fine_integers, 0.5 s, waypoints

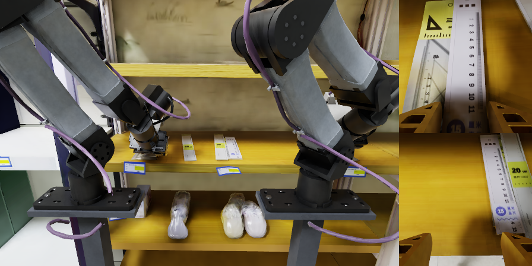R 186 -341 63, 79 0 -62, 0 -100 0, 55. L 233 143 21, 76 2 -65, -4 -100 -7, 35. Camera -414 -8 282, 95 2 -31, 2 -100 0
18563,-34054,6303,28263,-83,13711,5512,23255,14273,2088,-28142,965,-12850,3454

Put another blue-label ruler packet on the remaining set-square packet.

18555,-34051,6288,28274,-99,13702,5614,23920,14175,2858,-27849,610,-13427,3026
